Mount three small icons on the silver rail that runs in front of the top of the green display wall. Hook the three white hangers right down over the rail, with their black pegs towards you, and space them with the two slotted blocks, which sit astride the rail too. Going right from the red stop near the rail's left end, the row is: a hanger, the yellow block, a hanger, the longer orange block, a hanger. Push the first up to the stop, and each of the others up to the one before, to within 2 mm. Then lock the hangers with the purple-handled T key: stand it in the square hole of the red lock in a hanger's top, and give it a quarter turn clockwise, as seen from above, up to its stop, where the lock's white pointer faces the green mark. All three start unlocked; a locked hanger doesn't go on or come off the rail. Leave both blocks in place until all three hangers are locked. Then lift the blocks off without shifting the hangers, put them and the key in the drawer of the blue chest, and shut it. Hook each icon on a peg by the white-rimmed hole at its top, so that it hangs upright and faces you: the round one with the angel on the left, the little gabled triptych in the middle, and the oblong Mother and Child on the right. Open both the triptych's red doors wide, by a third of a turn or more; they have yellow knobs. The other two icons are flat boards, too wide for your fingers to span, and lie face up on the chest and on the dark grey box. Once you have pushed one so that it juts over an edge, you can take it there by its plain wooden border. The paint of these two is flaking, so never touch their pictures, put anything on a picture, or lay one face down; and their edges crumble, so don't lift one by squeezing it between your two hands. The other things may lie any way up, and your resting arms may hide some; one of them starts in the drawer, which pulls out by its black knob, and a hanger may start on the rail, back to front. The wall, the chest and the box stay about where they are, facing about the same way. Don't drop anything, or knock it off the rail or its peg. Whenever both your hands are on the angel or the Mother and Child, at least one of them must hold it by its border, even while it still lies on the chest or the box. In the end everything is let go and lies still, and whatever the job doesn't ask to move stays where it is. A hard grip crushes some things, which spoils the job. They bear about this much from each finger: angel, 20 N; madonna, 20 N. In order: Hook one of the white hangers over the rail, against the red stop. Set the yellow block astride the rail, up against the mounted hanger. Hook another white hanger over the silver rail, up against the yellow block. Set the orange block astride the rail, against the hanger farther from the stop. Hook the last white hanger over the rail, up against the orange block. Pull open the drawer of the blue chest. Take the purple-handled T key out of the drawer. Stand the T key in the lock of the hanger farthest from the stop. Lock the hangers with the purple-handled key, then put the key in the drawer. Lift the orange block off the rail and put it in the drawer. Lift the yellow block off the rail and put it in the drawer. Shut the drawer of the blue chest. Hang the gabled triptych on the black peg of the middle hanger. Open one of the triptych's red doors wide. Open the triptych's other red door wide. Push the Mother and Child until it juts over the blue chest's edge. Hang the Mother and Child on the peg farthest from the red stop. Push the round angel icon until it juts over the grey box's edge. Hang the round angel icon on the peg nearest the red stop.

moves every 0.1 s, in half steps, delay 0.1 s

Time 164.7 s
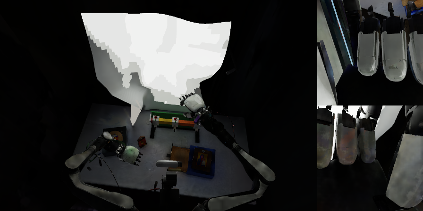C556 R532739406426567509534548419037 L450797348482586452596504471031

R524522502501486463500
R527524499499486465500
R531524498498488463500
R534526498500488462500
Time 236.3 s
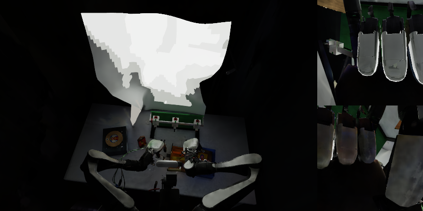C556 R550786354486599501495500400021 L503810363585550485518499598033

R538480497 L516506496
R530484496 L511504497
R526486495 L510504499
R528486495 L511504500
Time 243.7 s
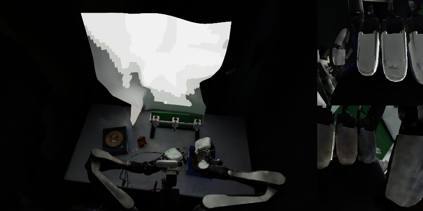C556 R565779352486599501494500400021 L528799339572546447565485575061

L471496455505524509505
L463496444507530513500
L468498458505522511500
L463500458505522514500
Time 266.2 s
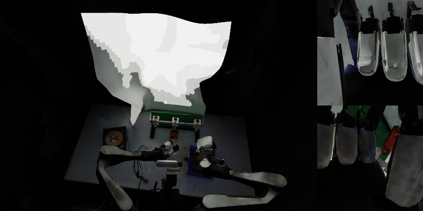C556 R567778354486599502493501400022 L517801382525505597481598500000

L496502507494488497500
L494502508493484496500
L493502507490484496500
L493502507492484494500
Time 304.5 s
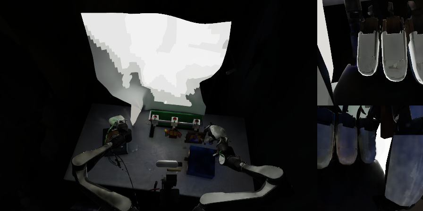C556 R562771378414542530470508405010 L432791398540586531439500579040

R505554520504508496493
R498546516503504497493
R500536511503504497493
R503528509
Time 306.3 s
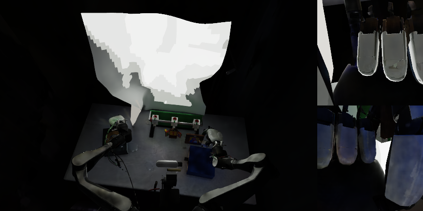C556 R563789382419545538464513408009 L432791398540586531439500579040

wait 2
R503496506
R505492511501496501493
R507494519
R509498521
R505500520
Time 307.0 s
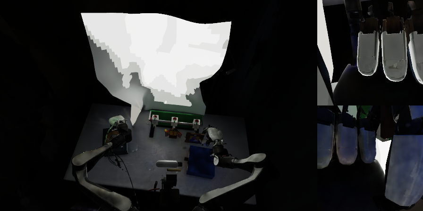C556 R564788384418544536466514407009 L432791398540586531439499579040

R501500518
R501500516
R500500514
R500500514
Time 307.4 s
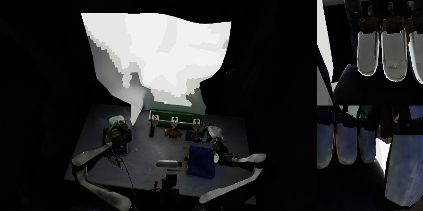C556 R565788387418545537466514407009 L432791398540586531439500579040

R501500513
R500500508
hold
hold
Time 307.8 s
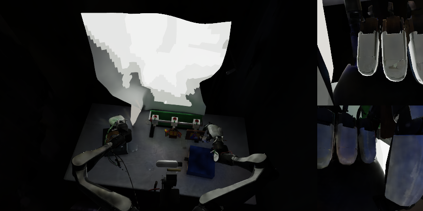C556 R565788389418545537466514407009 L432791398540586531439499579040

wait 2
R500500500500500500522
R500500500500500500522
R500500500500500500514
R499502499499500499510
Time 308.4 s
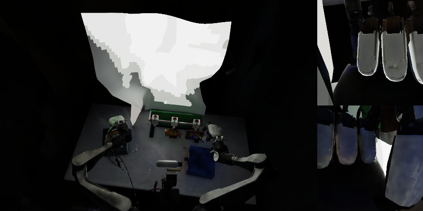C556 R565788389418544537466514407017 L432791398540586531439499579040

R499502499499500499508
R499502499500500500506
R499502499500500500505
R500502497500500500505
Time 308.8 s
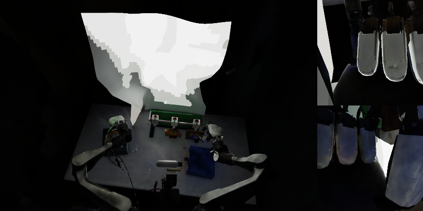C556 R565788390419544537465514407021 L432791398540586531439499579040

R499502499500500500505
R500502500500500500505
R500500500500500500505
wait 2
R516490493 L497516497
R533482485 L494532494
R549476481 L490540493
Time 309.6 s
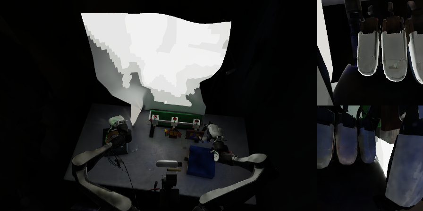C556 R566787389418543537466514407021 L432792398540586532439499579040

R550476483 L490538493
R537480487 L494528494
R530484488 L499518496
R524488488 L500512500
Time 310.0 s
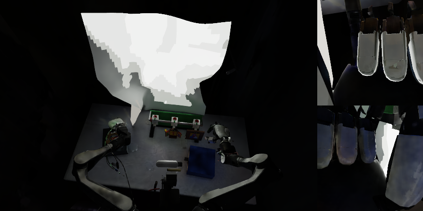C556 R573783387419544538465515408022 L430798396540586532438499579040

R523490489 L501510501
R520490492 L501508501
R516490493 L503506500
R514492495 L503508500
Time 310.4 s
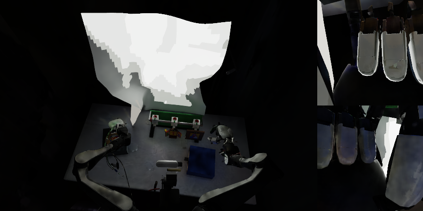C556 R577781385419544538465515407022 L430800396539586532439499579040

R513492493 L500508500
R513492493 L500508500
R510494496 L500506500
R504498499 L500504500
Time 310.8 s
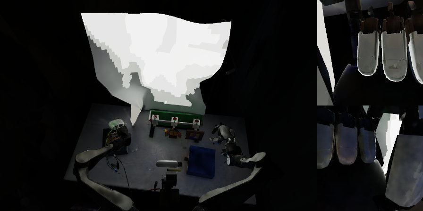C556 R579780384419544538465515408022 L430800397540586532439499579040

L499504499
hold
hold
hold
L493498493
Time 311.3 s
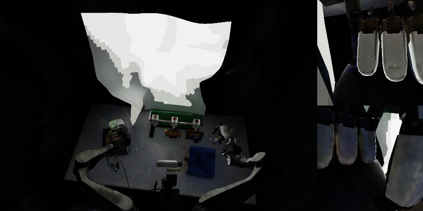C556 R580780383419544538465515408022 L430801397540586532439499579040

L486496488
L476496481
L470498474
L465498472
L464500471
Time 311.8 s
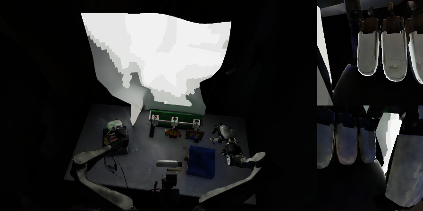C556 R580780383419544538465515408022 L427800394541586532439499580040

L464500471
L464500471
L468496475
L474496478
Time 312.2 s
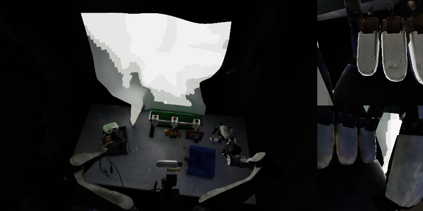C556 R580780383419544538465515408022 L422800390540586532439499579040

L478498482
L488498490
L490498490
L490496490
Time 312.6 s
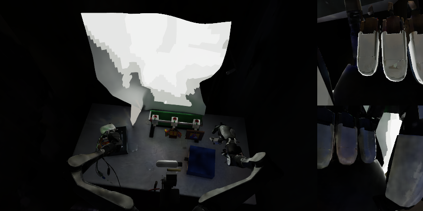C556 R580780383419544538465515408022 L417800387539586531439499579040

L488496487
L486496488
L489498491
L493498496
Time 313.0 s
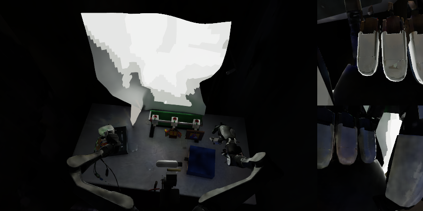C556 R580780383419544538465515408022 L415800385539586531439499579040

L499498499
L501498499
hold
L501496499
hold
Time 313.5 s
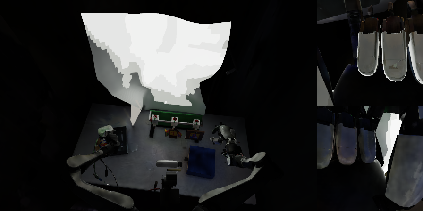C556 R580780383419544538465515408022 L415800385539587531439499579040

hold
hold
hold
L508494506
L514488512
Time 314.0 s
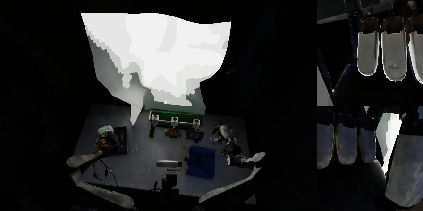C556 R580780383419544538465515408022 L415800384539587531439499579040

L514462512
L508440506
L512442513513492488500
L512452522523484478500
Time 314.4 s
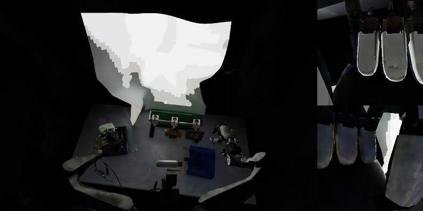C556 R580780383419544538465515408022 L417793386540586531439500579040

L514462520525484474488
L512466516523486472488
L510466510525488474493
L508466506523488475500
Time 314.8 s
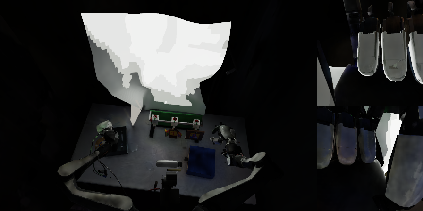C556 R580780383419544538465515408022 L421786390551570550431500572034

L504470499520488475500
L504470496522486474500
L503470489520488475500
L505472485520490475500
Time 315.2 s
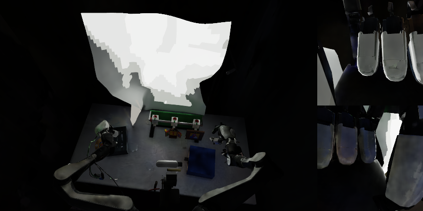C556 R580780383419544538465515408022 L424779391559548565424504565033

L503474477519490474500
L502478470518490475500
L504480463516490474500
L505484456515492475500
